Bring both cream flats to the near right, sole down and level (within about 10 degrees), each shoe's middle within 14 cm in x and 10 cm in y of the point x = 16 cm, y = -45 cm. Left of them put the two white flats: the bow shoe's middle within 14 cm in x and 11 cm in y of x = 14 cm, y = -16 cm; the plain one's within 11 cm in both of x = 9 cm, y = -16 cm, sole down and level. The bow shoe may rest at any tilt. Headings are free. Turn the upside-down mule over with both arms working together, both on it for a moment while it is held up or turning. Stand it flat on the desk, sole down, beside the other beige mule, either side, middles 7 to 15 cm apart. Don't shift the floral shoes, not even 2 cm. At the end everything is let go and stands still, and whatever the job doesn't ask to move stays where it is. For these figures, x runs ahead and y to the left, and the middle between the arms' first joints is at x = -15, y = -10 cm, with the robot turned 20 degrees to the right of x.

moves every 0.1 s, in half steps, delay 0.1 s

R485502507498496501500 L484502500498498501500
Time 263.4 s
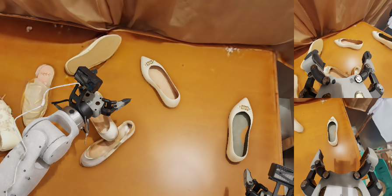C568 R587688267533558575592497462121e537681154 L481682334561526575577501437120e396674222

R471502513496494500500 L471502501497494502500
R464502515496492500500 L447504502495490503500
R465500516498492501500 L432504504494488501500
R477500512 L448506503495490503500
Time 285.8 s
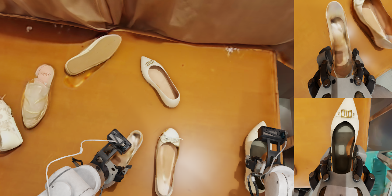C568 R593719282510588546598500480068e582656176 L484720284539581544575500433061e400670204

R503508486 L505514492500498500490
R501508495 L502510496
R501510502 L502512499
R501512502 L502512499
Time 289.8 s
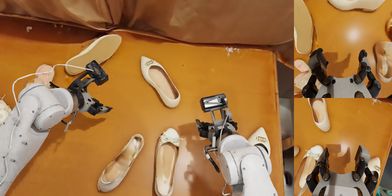C568 R553706316489570571597494521087e570662193 L465707335543579545566507425102e398674242

R468496531503490498500 L481498546e486486539
R471500529501492497500 L477498547502502503500e484484540
R463498536501488497500 L476500557502506503500
R451496543503486498500 L471498569
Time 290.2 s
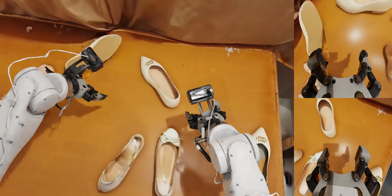C568 R545706323484569571595492530087e567662201 L461706346543578545564509424104e396672250

R474496530503492498500e477498528 L479498546
R473500525502492499500 L479498546501502502508
R469500530502492499500 L477498558502506503508
R462498534502490499500 L470498570504504502505
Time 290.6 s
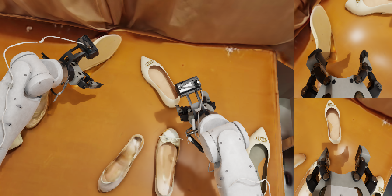C568 R537705330479567571593490537087e562660207 L456706357544578545562510422108e396669258

R477498523502492499500 L482498544
R485500518501496497500 L481500542501504502500
R486500515501496497500 L481500549501506502500
R482498516 L476498549
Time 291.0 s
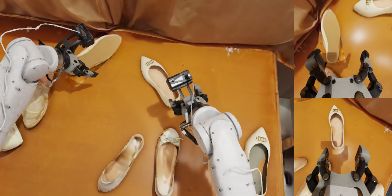C568 R532705335476567570590489541087e559658213 L452705368545577545560512421111e397666266

R489500513500496500500 L482500539502502503500
R494500509 L488500526
R493498511502498499505 L491500517499502503505
R487500513502496499505 L492502514499502503505
